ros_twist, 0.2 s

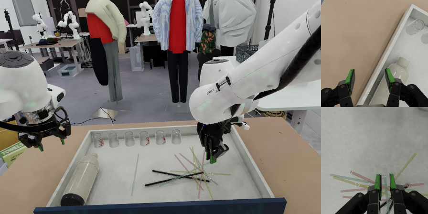R 490 -187 53, 0 0 -100, -90 -44 0, 14. L 469 341 158, 37 20 -91, 49 -87 0, 55. Camera -97 -48 556, 89 4 -45, 1 -100 -7

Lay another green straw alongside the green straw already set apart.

right_twist: {linear: {x: 0.000, y: 0.000, z: -0.025}, angular: {x: 0.00, y: 0.00, z: 0.00}}
right_gripper: {position: 0.014}
left_twist: {linear: {x: 0.000, y: 0.000, z: 0.000}, angular: {x: 0.00, y: 0.00, z: 0.00}}
left_gripper: {position: 0.055}
